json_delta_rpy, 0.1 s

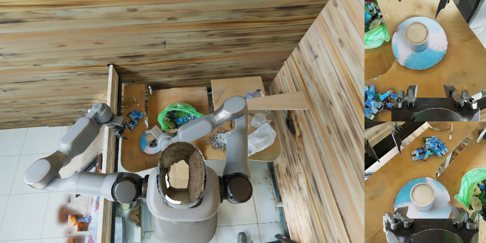R 313 179 130, 34 35 -87, 71 -70 -1, 86. L 335 348 125, -6 -20 -98, -96 29 0, 54. Camera -50 -11 1258, 39 2 -92, 1 -100 -2

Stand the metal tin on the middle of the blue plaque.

{"right": {"position": {"x": 1.2, "y": -15.9, "z": 6.9}}}
